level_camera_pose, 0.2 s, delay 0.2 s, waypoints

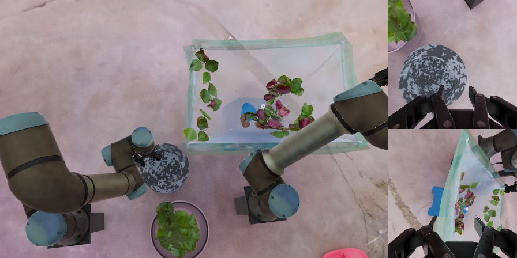R 818 961 516, -57 81 -15, -80 -59 -11, 74. L -118 1256 264, 0 100 0, -88 0 48, 52. Camera 1581, 7 95 30, 100 -8 0
R704740379443581485420441489074 L471814316500600500412500548052

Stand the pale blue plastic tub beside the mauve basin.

R704740379443580484420441488075 L471813316500600500412500548052
